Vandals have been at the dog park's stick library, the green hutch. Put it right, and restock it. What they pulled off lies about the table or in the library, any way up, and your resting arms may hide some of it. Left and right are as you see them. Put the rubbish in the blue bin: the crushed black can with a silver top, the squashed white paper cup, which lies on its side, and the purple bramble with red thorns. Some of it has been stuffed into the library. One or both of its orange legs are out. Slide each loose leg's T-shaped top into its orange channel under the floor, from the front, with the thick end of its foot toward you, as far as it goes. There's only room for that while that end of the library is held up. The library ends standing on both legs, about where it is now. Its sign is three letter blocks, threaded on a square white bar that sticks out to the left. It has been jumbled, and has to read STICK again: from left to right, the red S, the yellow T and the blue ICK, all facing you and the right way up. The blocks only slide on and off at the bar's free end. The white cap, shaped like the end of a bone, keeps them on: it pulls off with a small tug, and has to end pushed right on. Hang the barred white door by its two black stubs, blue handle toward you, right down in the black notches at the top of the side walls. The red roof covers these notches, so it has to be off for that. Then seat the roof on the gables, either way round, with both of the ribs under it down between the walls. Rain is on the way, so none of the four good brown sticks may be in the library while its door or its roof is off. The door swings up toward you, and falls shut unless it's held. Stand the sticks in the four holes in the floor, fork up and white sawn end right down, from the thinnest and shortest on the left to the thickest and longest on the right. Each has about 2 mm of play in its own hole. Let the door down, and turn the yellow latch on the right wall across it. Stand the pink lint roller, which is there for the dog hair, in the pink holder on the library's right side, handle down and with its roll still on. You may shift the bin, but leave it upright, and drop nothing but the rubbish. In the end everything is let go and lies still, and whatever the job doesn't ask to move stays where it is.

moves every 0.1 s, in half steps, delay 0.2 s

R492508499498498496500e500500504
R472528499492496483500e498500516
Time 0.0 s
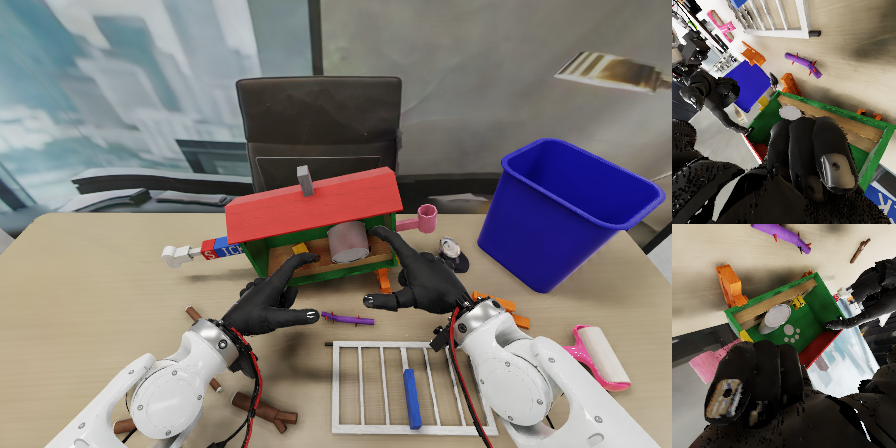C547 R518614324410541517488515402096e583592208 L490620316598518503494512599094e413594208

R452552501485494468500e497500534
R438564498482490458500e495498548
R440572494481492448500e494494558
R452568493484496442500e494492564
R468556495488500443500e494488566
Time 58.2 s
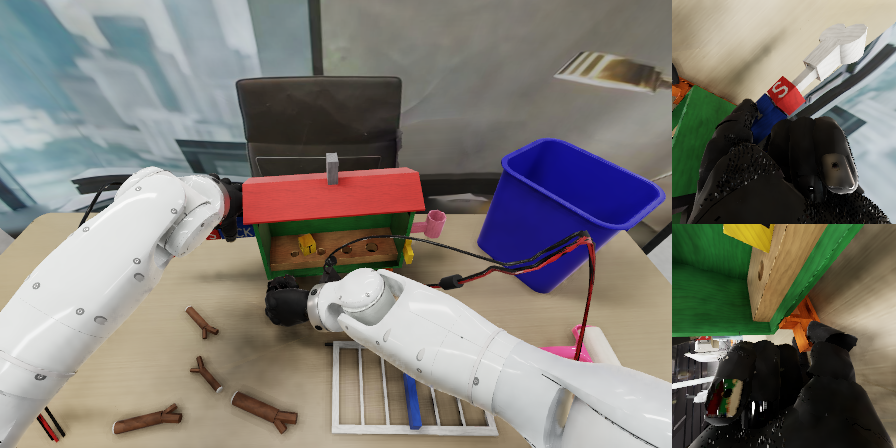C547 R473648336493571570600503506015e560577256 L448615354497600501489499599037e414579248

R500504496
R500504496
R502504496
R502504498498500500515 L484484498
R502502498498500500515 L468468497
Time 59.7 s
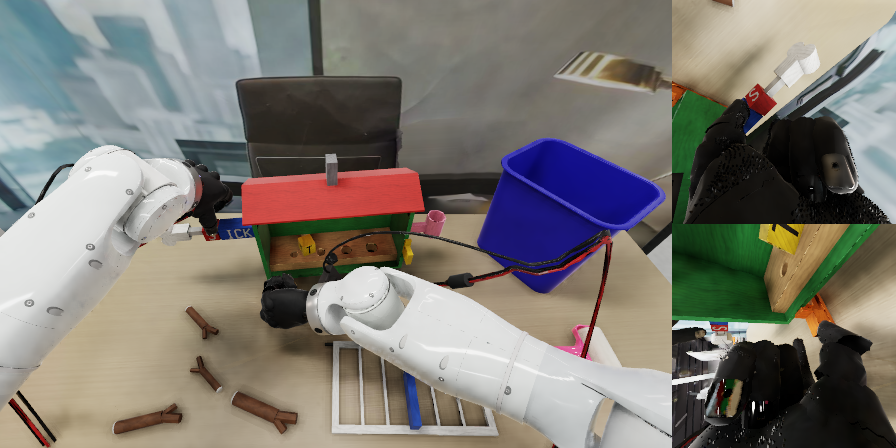C547 R473640331493571570600503507030e568577254 L440607353497600501489499599043e409577247

R500494496
hold
hold
hold
R507492511502498500500e502496504
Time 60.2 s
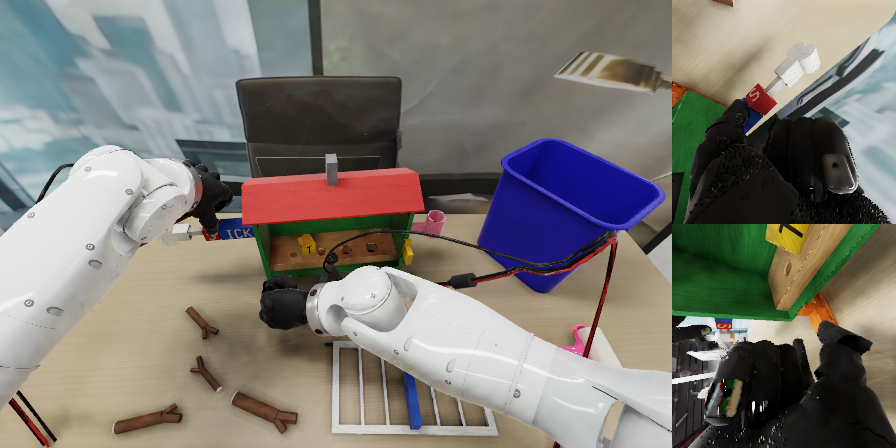C547 R474638330493571570600503507030e570576255 L440607353497600501489499599043e409577247

R524474539510490501500e509486511
R550454567520480502500e516472518
R571444579526478501500e522466522
R572450569522480496500e520468518
R552466545515486495500e513476513
R524482522506494499500e505488507
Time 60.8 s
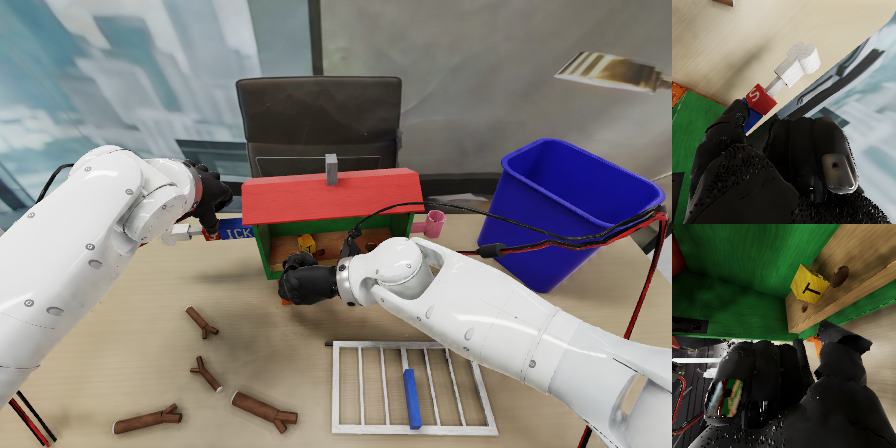C547 R485629342480560577597501524030e573572257 L440607353497600501489499599043e409577247

R507496507
hold
hold
R498496500
R498496500
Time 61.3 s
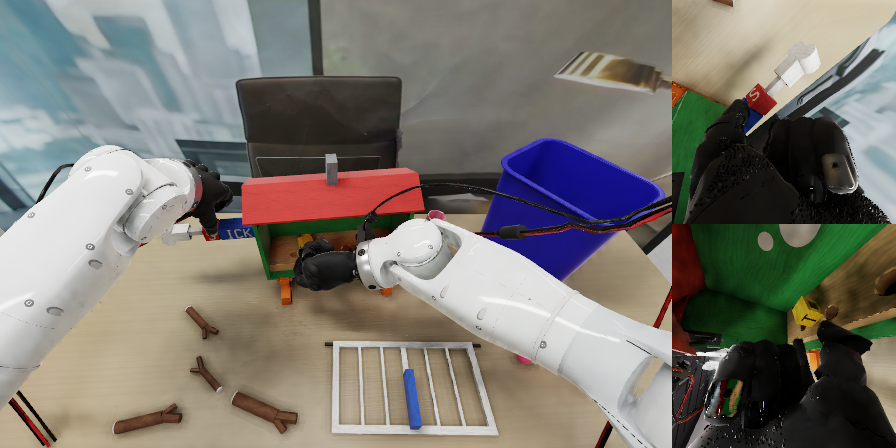C547 R488627345478558578596500527030e574570259 L440607353497600501489499599043e409577247

hold
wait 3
R494502520502500500515
R490504539502500500515
R487504547500500500507
R489504547
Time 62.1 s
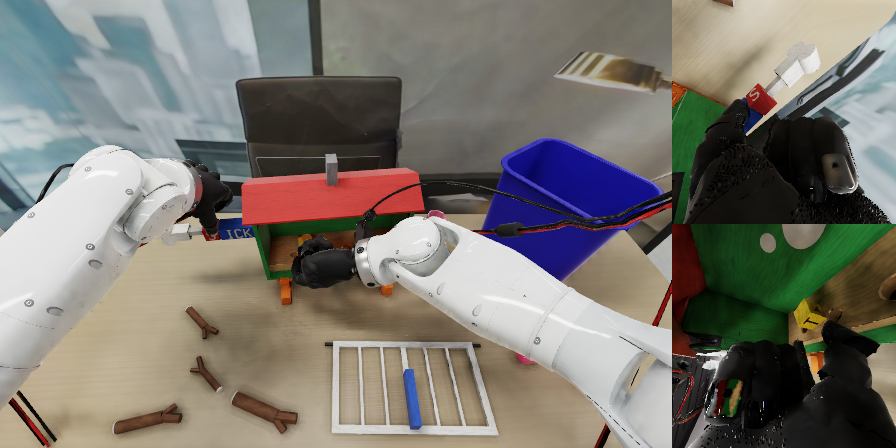C547 R486627348477557579596500527043e570569260 L440607353497600501489499599043e409577247

R493504533500502500490
R496506522500502500490
R499506508500500500460
R500502504500502500464
R500502500500500500480
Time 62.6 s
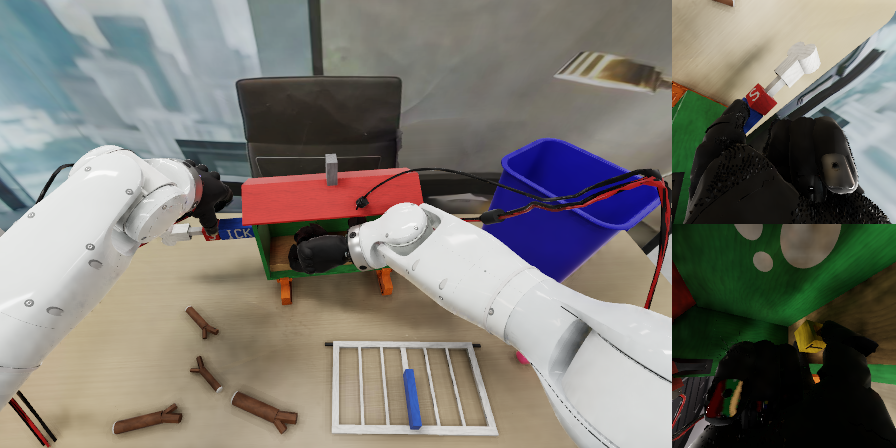C547 R485628355478557579596500527023e560567264 L440607353497600501489499599043e409577247

R500502500500500500481
R500502500500500500481
R502494478
R506486456
R512492441
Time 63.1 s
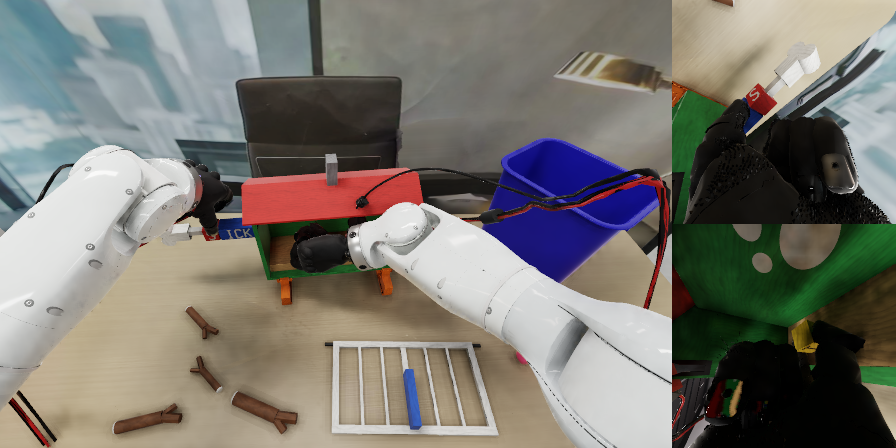C547 R485627355478557579596500527023e563567263 L440607353497600501489499599043e409577247

R512498437
R512502441
R509504451
R508504461
R504504476
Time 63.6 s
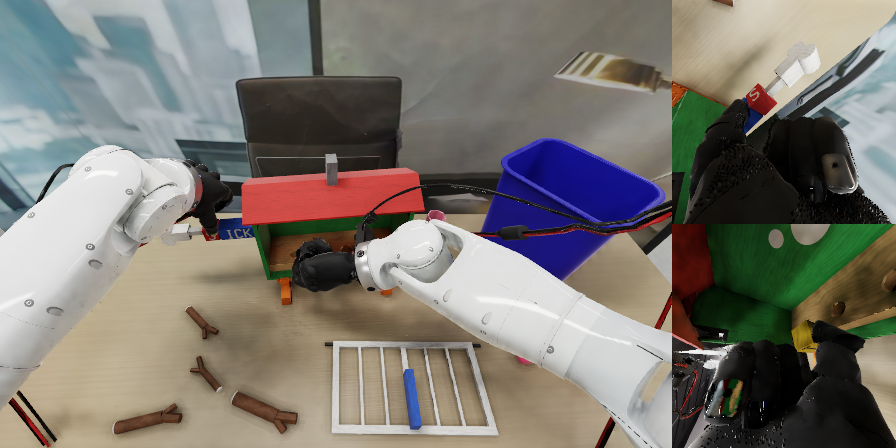C547 R487625341478557579596500527023e577570257 L440607353497600501489499599043e409577247

R507486475
R507468467
R506476477
R501492492
hold
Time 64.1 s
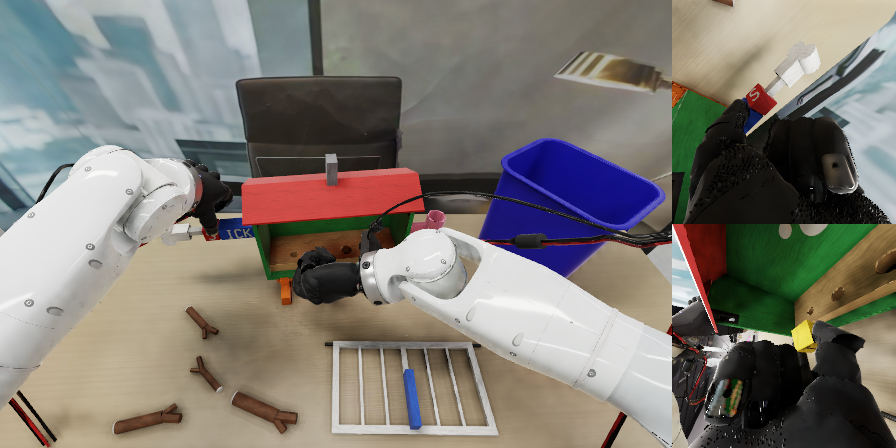C547 R488621335477557579596500528023e583570253 L440607353497600501489499599043e409577247

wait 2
R498506498e500502498
R487518491500506500490e494508497
R474536481500510500490e488516495
R457552464500512500490e481524492
R452558457502514498490e477528490
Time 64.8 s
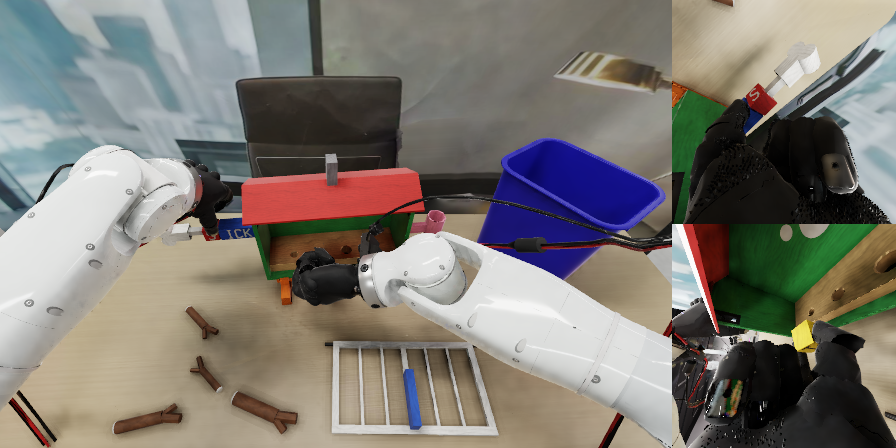C547 R487624334481556581597500523023e583571252 L440607353497600501489499599043e409577247

R449558445502514498490e473530487
R450556439502516498490e473530485
R452552435502516500490e473528485
R458544436502514500490e473526485
R467536443502510500490e477522486
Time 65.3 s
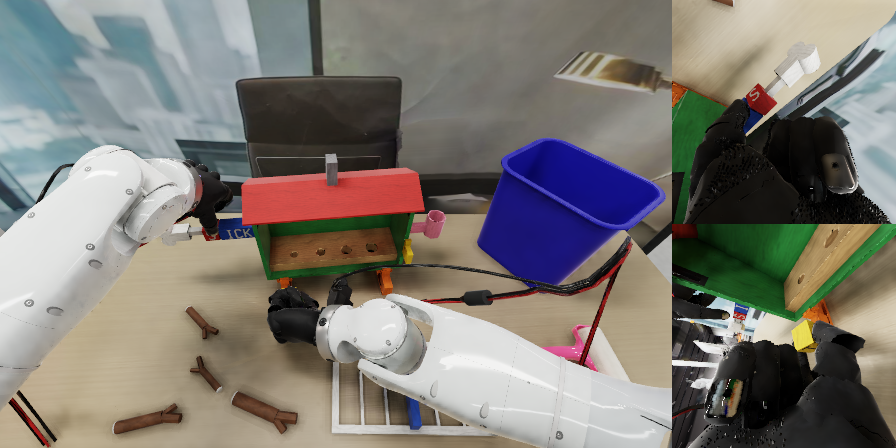C547 R476637323496553585600498506023e577577250 L440607353497600501489499599043e409577247

R474524453502508500490e483518488
R483514468e489510493
R490506483e494504497
R498502496
hold
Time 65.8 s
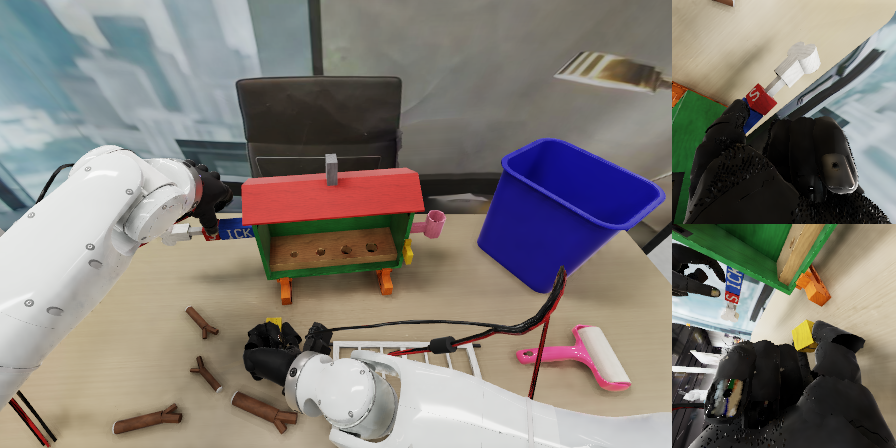C547 R471642314502552586600498499023e573581247 L440607353497600501489499599043e409577247

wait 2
R498520498
R498538498
R500536496
R500524498
R500510500500500500514
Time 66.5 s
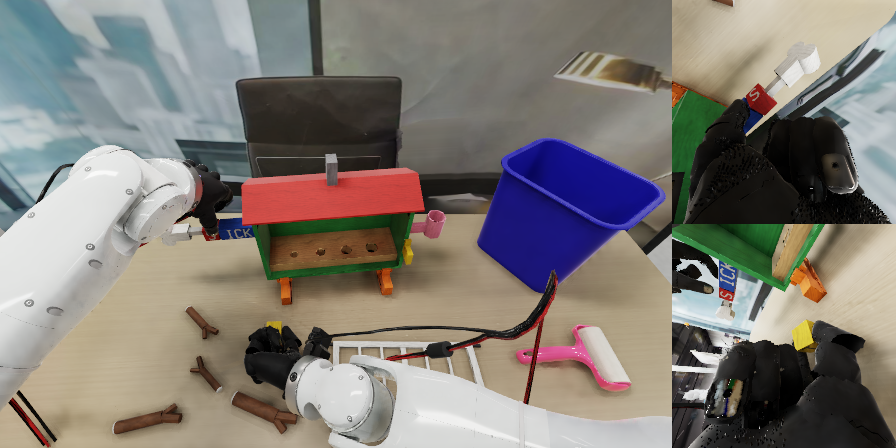C547 R471647314502552586600498499023e572582247 L440607353497600501489499599043e409577247

R498506498500500500511
R498502498500500500507
hold
hold
hold
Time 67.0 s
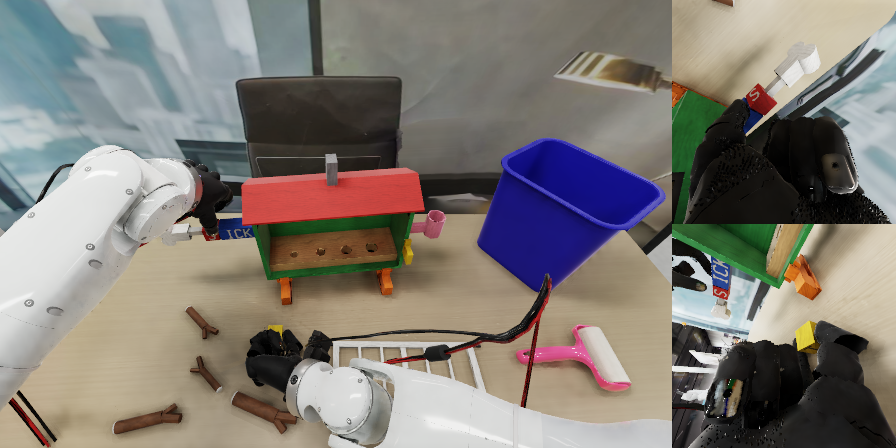C547 R470648314502551586600498499027e571583247 L440607353497600501489499599043e409577247

R500502498500500500515
R500500500500500500515
R500502498500500500507
hold
R500502498
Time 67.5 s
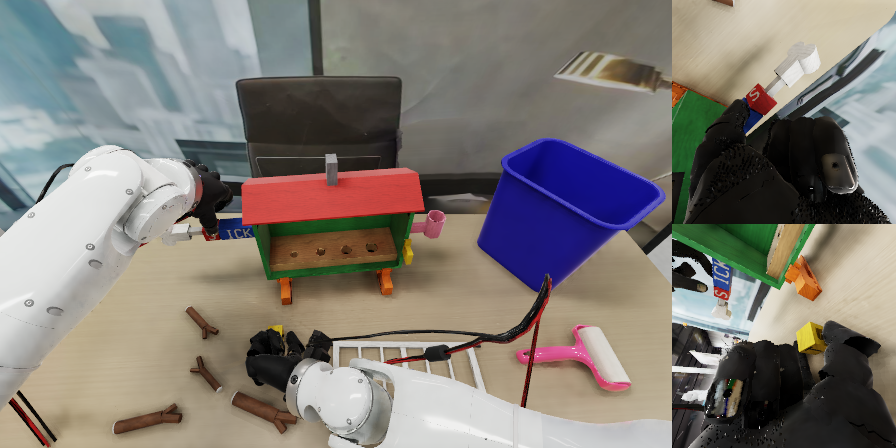C547 R471648314502551586600499499039e571583246 L440607353497600501489499599043e409577247

hold
R500486482
R499470466
R498458464
R499454466
R516442498506498501500
R533428527510496501500
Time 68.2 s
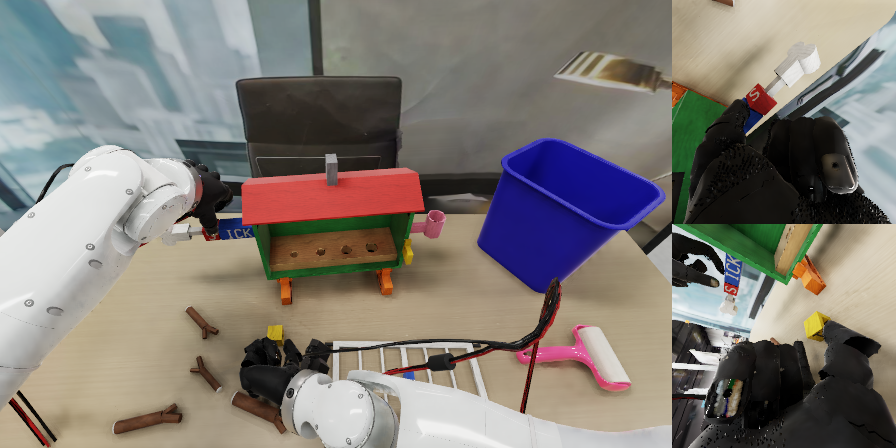C547 R470641307502551586600498499040e576581245 L440607353497600501489499599044e409577247

R543418550514496501500
R541414550514496503500
R525446533510500503500
R510476517
R500492504
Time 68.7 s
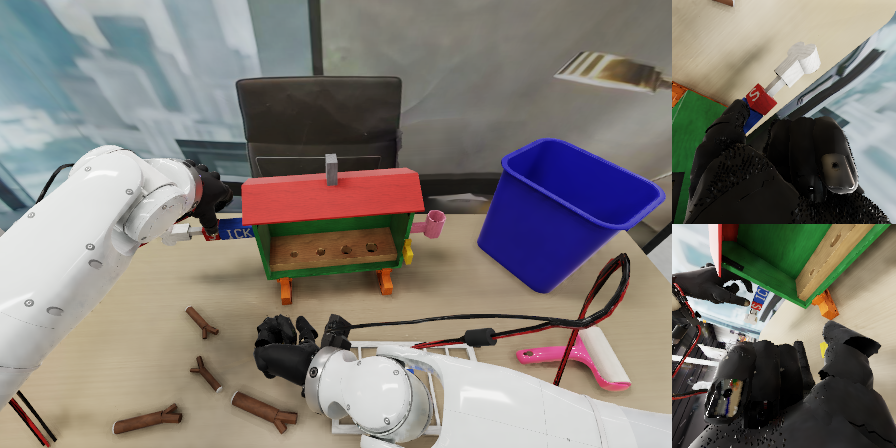C547 R478626313499545589600499502040e585576246 L440607353497600501489499599044e409577247

R502494504
R502494504
R502494504
R502494504
R500496504
R500496504
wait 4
R513500511e508496499
R548496541502500504500e527486493
R601488578505500507500e550474483
R651476603510500505500e567462474
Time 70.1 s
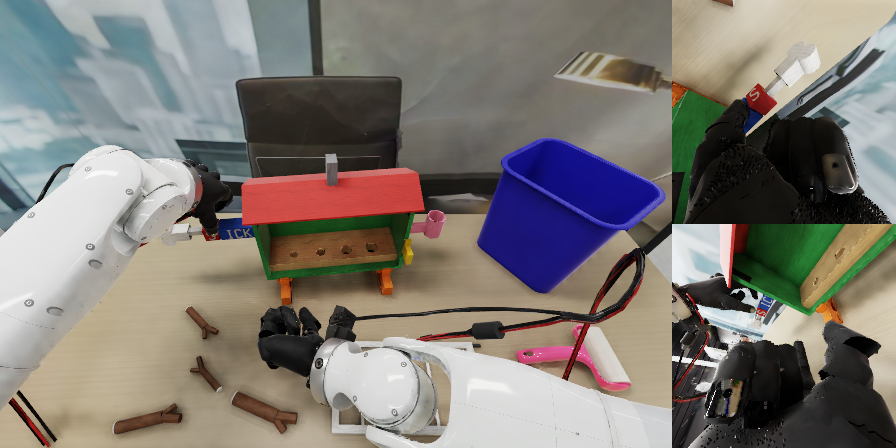C547 R481624316496544590600501503040e589573245 L440607353497600501489499599044e409577247

R684460607516500502500e574452467
R698444596520498498500e570448463
R688438573521496494500e562450464
R658442550519496494500e547458468
R602462526511498493500e528472479
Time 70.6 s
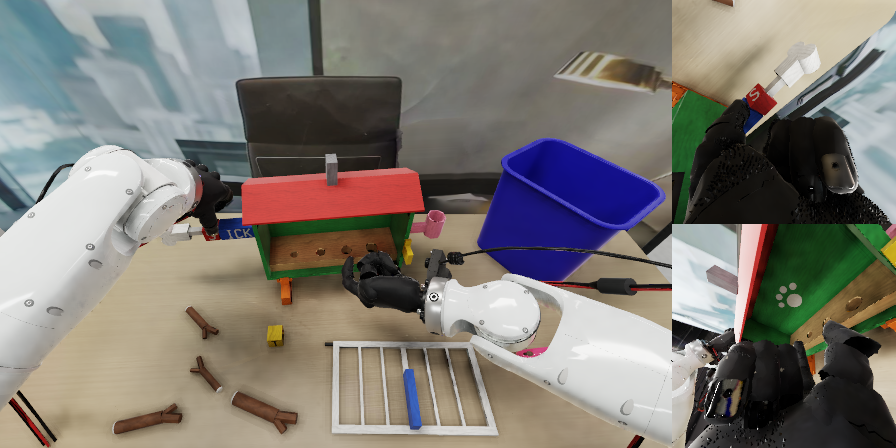C547 R523612339491530595600503509040e603564239 L440607353497600501489499599044e409577247

R545486510e511488491
R508496501
hold
hold
hold
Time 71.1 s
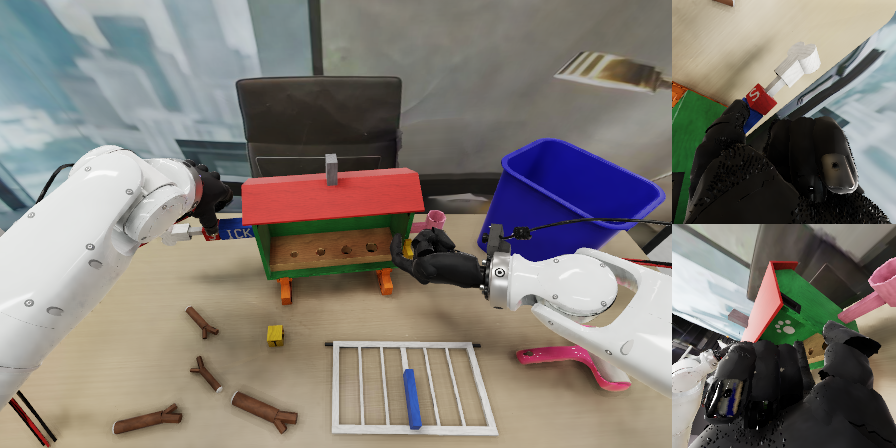C547 R536607342491526596600500509040e607559236 L440607353497600501489499599044e409577247

R499512514500498500489
R497520526500498500489
R497520526
R496516520
R496514518
R496512516
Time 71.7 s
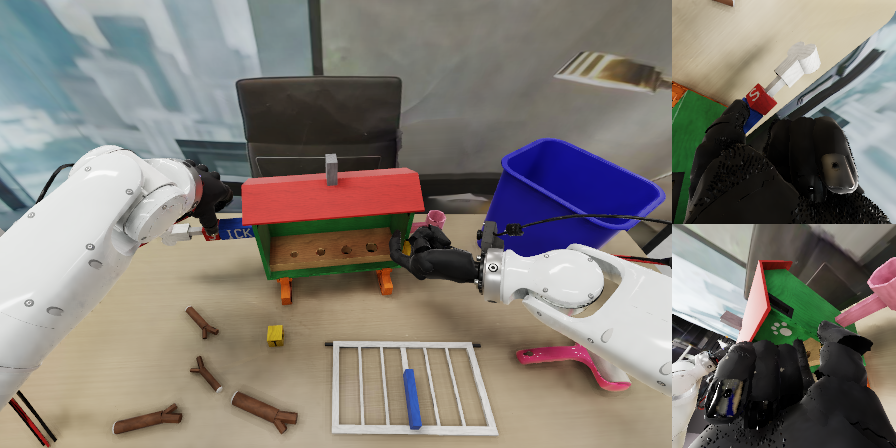C547 R535611347490526596599500510032e604561239 L440607353497600501489499599044e409577247

R499512512
R499512512
R497510508
R497508508500500500485
R497508508500500500485
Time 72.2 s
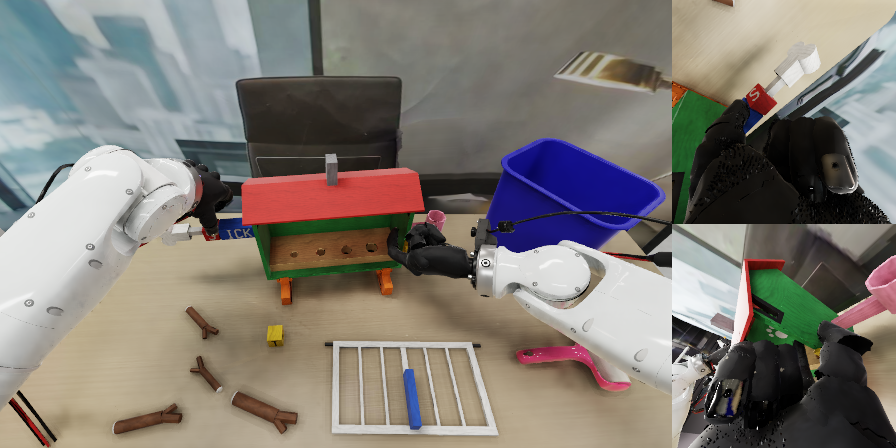C547 R535613350490526596599500510032e601563242 L440607353497600501489499599044e409577247

R497506506500500500479
R498504502500500500484
hold
hold
hold
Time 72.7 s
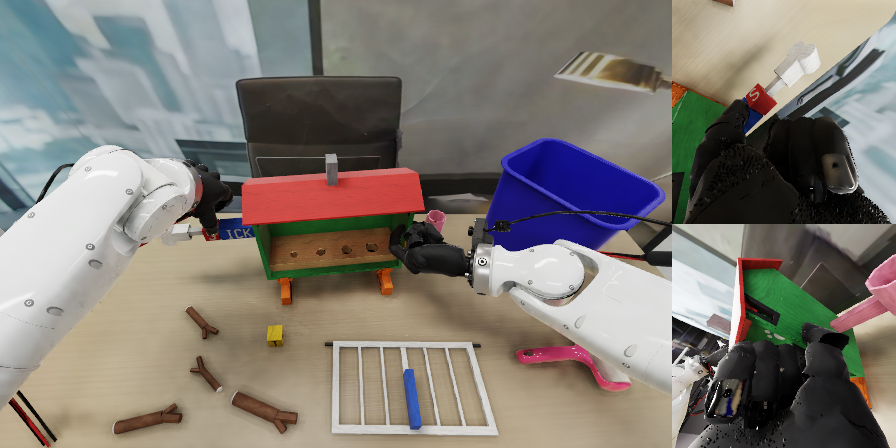C547 R535614352491525596600500510006e600564243 L440607353497600501489499599044e407576246

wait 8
L464496498e483496490
L398486492498500496500e451486471
L376478490499498494500e443482464
L424482497e470490479
L482496498
hold
hold
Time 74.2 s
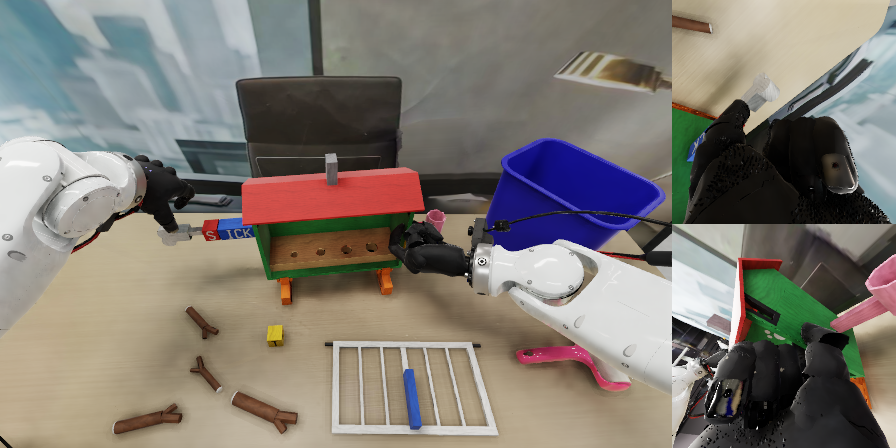C547 R535614352491525596600500510006e600564243 L423604352500600500489500599044e401574242

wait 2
L500522500
L500542500500502502500
L500554496
L500552496
L500536498498500500488
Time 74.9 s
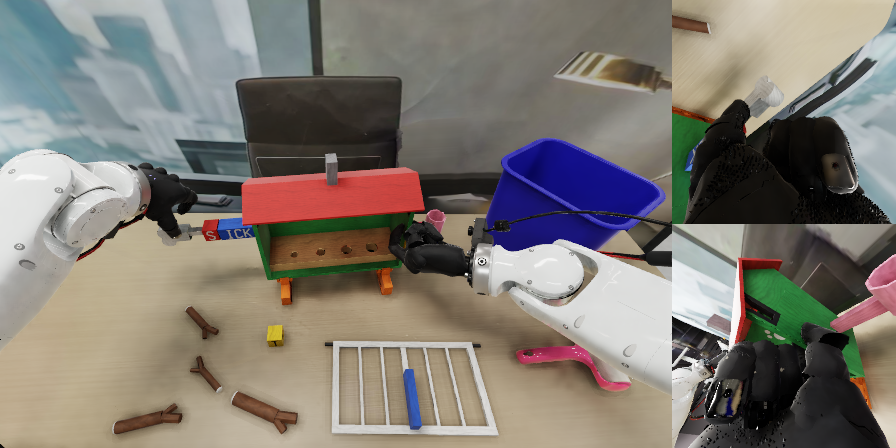C547 R535614352491525596600500510006e600564243 L424610352499600501490499600044e401576241

L498524498498500500488
L500510500500500500463
L500506498500500500468
L500502500500500500485
L500502500500500502485
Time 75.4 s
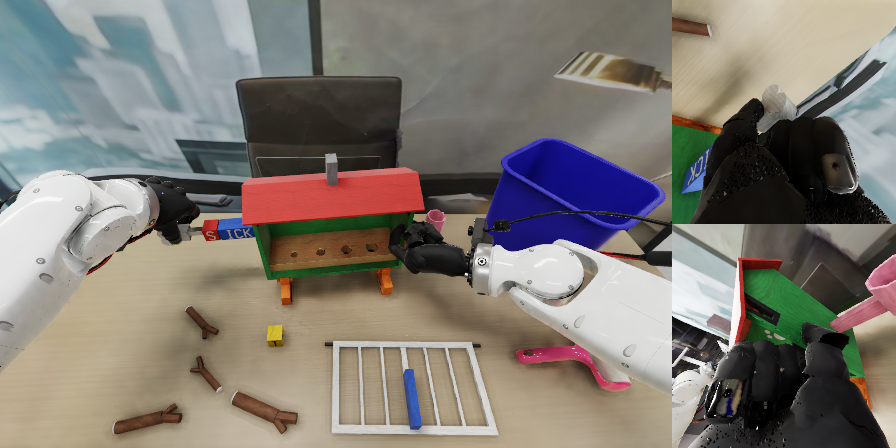C547 R535614352491525596600500510006e600564243 L424615352500600500490500600020e402577240

L500502500500500502485
L490504499
L480502498
L472502495
L468502495
L470502497
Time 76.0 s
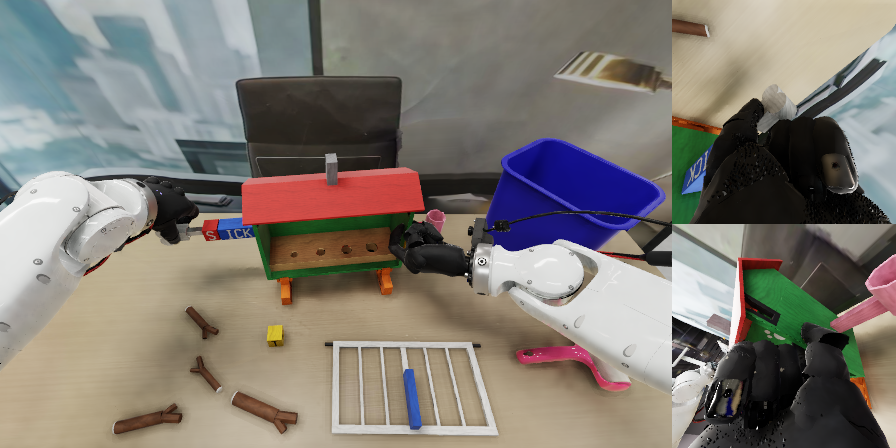C547 R535614352491525596600500510005e600564243 L422615352500600501491499600020e401576240

L472502497
L476482498
L480464498
L488468503
L494484503
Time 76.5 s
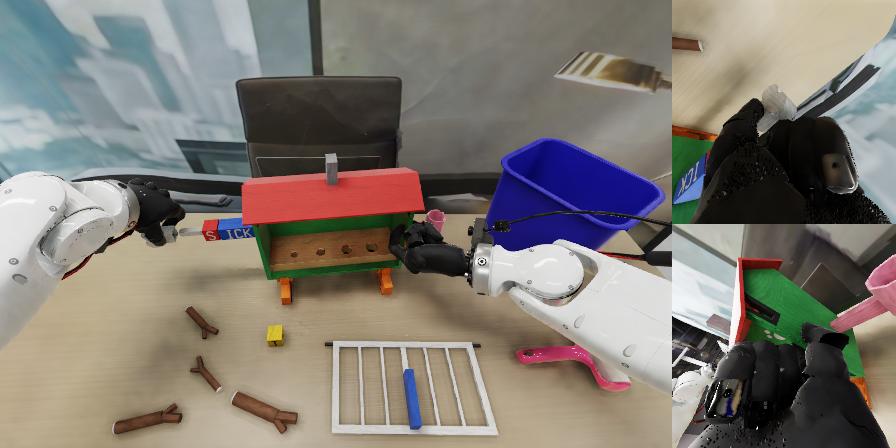C547 R535614352491525596600500510005e600564243 L416613350499600499491501600020e398575238

L498496502
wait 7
L486516495498494502490e502506496
L458558480493480511490e511520487
L430610457488464521490e521536474
L418638430485456527490e528546463
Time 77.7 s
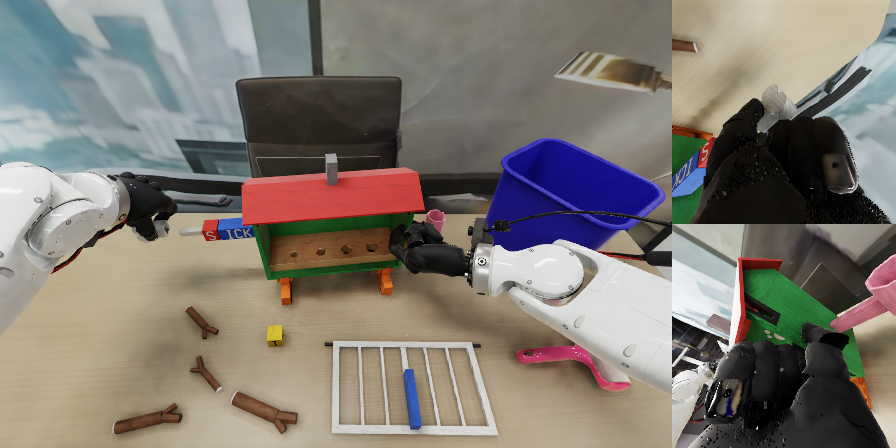C547 R535614352491525596600500510005e600564243 L410614350495600499484500599020e399576237

L420636414487458529490e529546455
L436612415489466525490e524538458
L462574438492478517490e517524472
L489532473495492506490e507510487
L501508494
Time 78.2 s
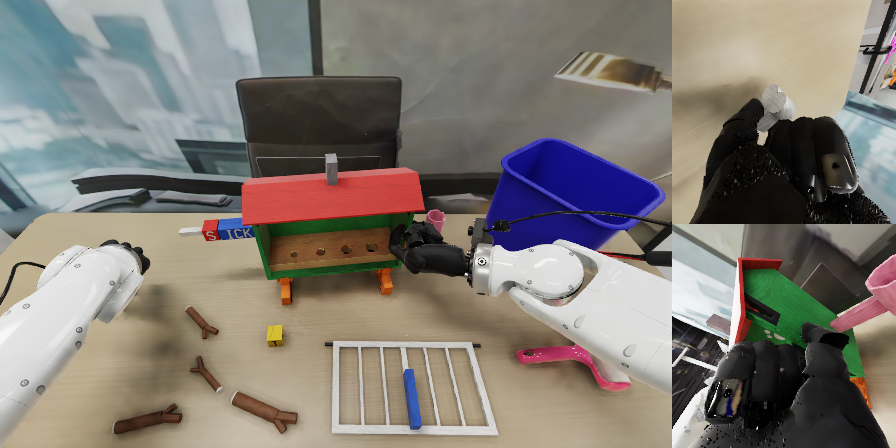C547 R535614352491525596600500510005e600564243 L392642332474596485452501588020e404584230

hold
hold
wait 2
L502520498
L502536498
L502534496
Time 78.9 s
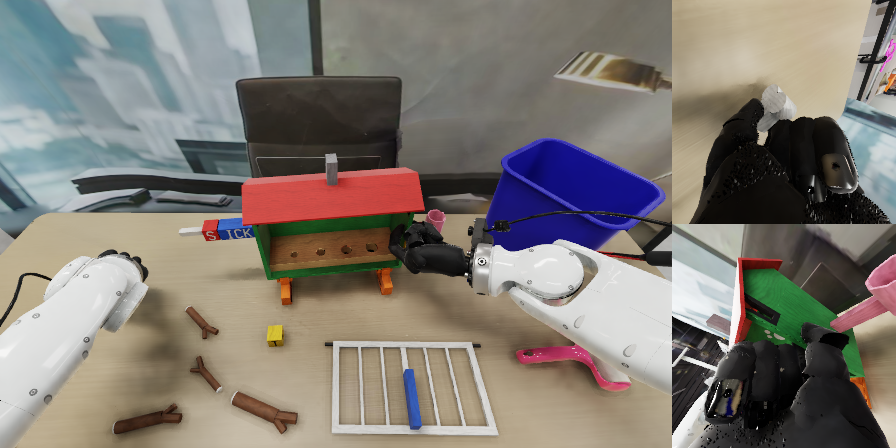C547 R535614352491525596600500510005e600564243 L391644332475596485452501588020e405586229

L502524498
L500510500500500502514
L500504500500500502511
L502500502502500500507
hold
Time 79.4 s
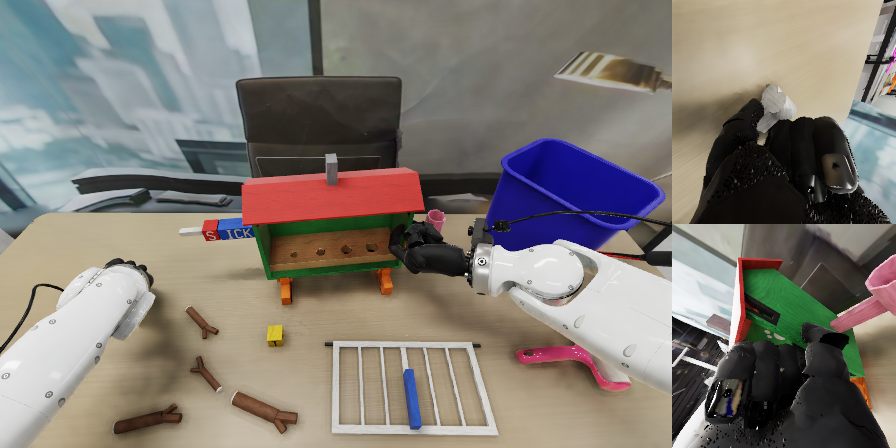C547 R535614352491525596600500510005e600564243 L391649331474595484452501587024e406586229

hold
hold
L500500500500500500515
L500500500500500500515
L500500500500500500507
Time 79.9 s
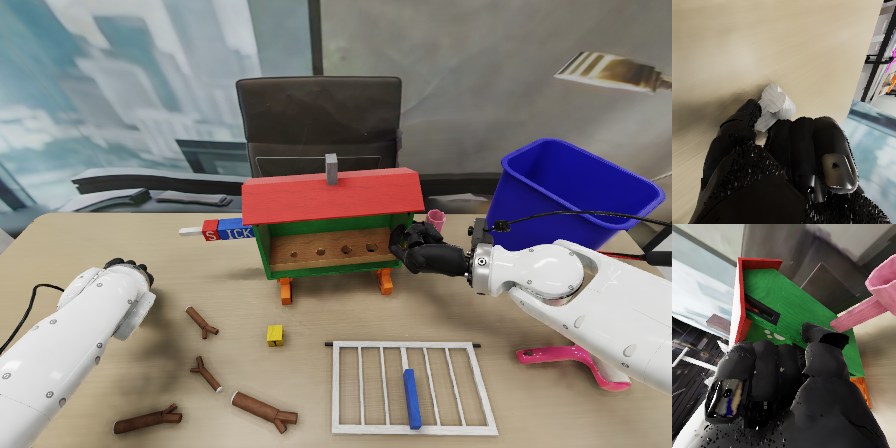C547 R535614352491525596600500510005e600564243 L392649332474595485451501587031e407586229

hold
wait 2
L504478502
L510456505
L509444509
L507442511
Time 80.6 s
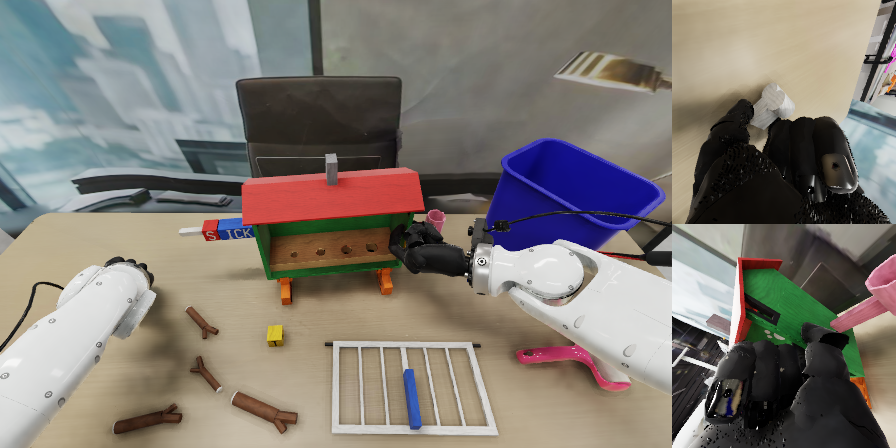C547 R535614352491525596600500510005e600564243 L393645332474595484451502587037e406586229

L525430529505508488500
L545418549508518477500
L549408557511518475500
L547410557512518475500
L549412557511518475500
